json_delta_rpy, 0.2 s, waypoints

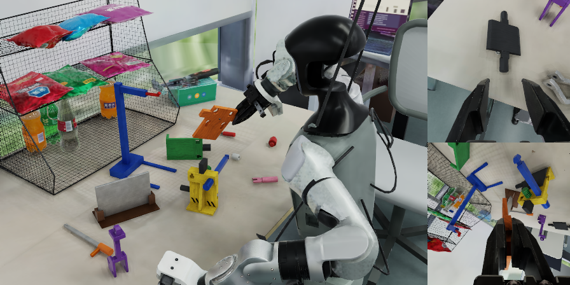R 252 -56 210, 59 38 -72, -78 50 -38, 8. L 129 374 44, 69 18 -70, 28 -96 3, 38. Camera -261 819 710, 48 -73 -49, -84 -55 0

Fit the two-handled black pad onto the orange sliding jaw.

{"right": {"position": {"x": 0.1, "y": -0.1, "z": 0.0}, "rotation": {"roll": 0.0, "pitch": 0.1, "yaw": -0.1}, "grip": 0.00}, "left": {"position": {"x": 7.3, "y": 3.0, "z": -12.8}, "rotation": {"roll": 0.5, "pitch": 0.5, "yaw": 0.0}, "grip": 0.44}}
